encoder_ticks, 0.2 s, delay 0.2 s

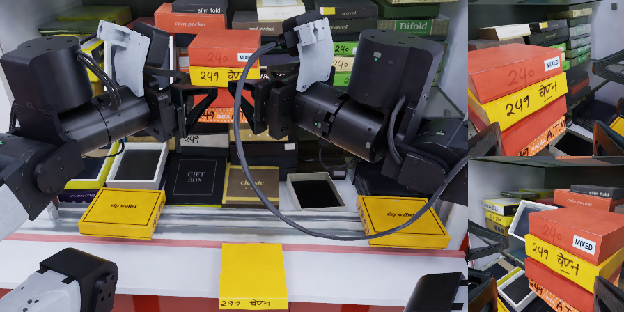R joints 57 41 33 11 9 -5, 194 14 332, 68 73 6, 73 -68 7, 69. L joints -16 17 29 -9 24 2, 195 102 320, 76 -65 5, -64 -76 -6, 65. Camera -277 -4 504, 85 9 -53, 10 -99 0
2691,2513,2419,2179,2152,1994,69,1863,2246,2379,1950,2320,2074,65

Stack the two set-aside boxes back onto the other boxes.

2715,2499,2418,2162,2191,1995,70,1817,2224,2408,1903,2262,2080,66
